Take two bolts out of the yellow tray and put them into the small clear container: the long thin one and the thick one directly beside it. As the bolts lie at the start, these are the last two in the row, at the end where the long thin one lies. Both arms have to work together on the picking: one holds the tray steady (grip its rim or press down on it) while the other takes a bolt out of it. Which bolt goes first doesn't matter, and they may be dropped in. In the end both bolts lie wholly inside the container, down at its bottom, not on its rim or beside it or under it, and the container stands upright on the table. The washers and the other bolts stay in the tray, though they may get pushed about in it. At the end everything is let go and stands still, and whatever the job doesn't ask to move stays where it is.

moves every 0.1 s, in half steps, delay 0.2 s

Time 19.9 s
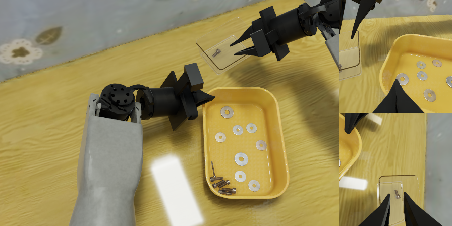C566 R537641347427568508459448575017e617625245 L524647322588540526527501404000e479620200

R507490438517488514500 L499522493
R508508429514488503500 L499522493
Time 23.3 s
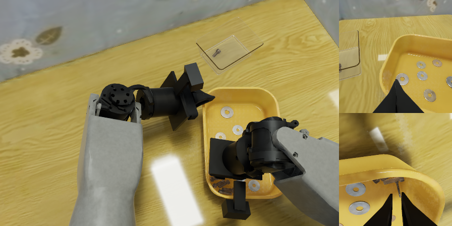C566 R525661288477597508403476508013e623624219 L524647322588540526527501404000e479620200

L499522493
L499522493
L499522493
L499522493
L499522493
L499522493
L499522493
L499522493
L499522493
R497504496 L499522493
R494510494 L499522493
R496514495 L499522493
R497514501 L499522493
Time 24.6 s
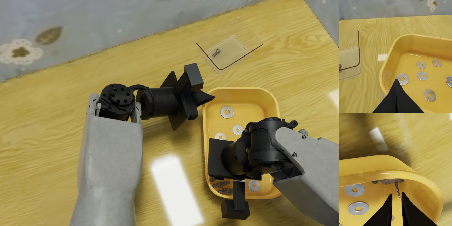C566 R525661288477597508403476507013e623624219 L524647322588540526527501404000e479620200

R499516502 L499522493
R499518502 L499522493
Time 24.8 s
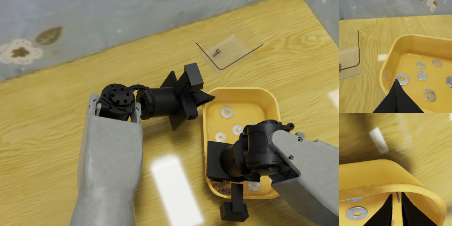C566 R524662287477597508403477507013e623624219 L524647322588540526527501404000e479620200

R500514500500500500495 L499522493
R500512500500500500495 L499522493
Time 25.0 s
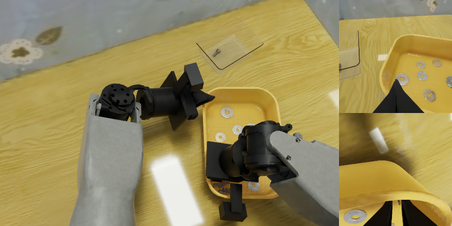C566 R524663287477597508403476507013e623624219 L524647322588540526527501404000e479620200

R501510498500500500495 L500522491
R503510499 L500522491
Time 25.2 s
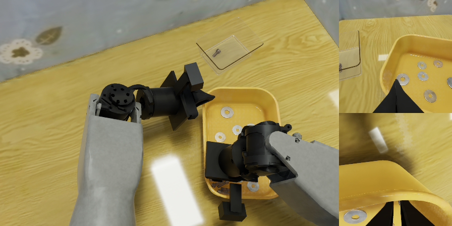C566 R524664288477597508403476507007e623624219 L524647323588540526528502404000e479620200

R503510499 L500522491
R505508498 L500522491
